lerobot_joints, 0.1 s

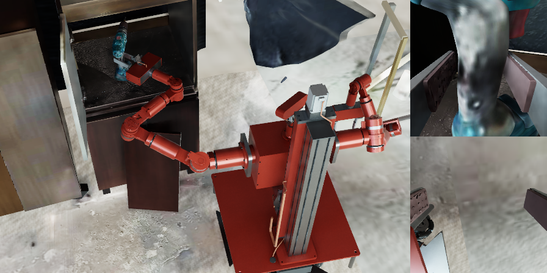R joints 141 -58 -102 -102 51 142 26, 368 -415 -338, 0 -1 -100, -1 -100 1, 94. L joints -33 37 17 -111 -21 101 -84, 590 632 132, 69 72 -1, 72 -69 -6, 45. Torso joints 120. Base. Head 33 13. Camera -1480 658 2032, 63 -12 -77, -19 -98 0
{"right_j1.pos": 140.9, "right_j2.pos": -57.7, "right_j3.pos": -101.7, "right_j4.pos": -101.5, "right_j5.pos": 51.0, "right_j6.pos": 142.0, "right_j7.pos": 26.1, "right_grip.pos": 100, "left_j1.pos": -32.7, "left_j2.pos": 36.5, "left_j3.pos": 17.1, "left_j4.pos": -110.6, "left_j5.pos": -21.0, "left_j6.pos": 100.7, "left_j7.pos": -84.3, "left_grip.pos": 48, "t1.pos": 120.0, "forward.pos": 0.0, "left.pos": 0.0, "turn_left.pos": 0.0, "pan.pos": 32.9, "tilt.pos": 13.4}

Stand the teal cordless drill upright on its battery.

{"right_j1.pos": 140.9, "right_j2.pos": -57.7, "right_j3.pos": -101.7, "right_j4.pos": -101.5, "right_j5.pos": 51.0, "right_j6.pos": 142.0, "right_j7.pos": 26.1, "right_grip.pos": 100, "left_j1.pos": -31.2, "left_j2.pos": 36.0, "left_j3.pos": 17.6, "left_j4.pos": -111.7, "left_j5.pos": -19.9, "left_j6.pos": 100.8, "left_j7.pos": -85.5, "left_grip.pos": 0, "t1.pos": 120.0, "forward.pos": -0.1, "left.pos": 0.0, "turn_left.pos": 0.0, "pan.pos": 32.8, "tilt.pos": 13.4}
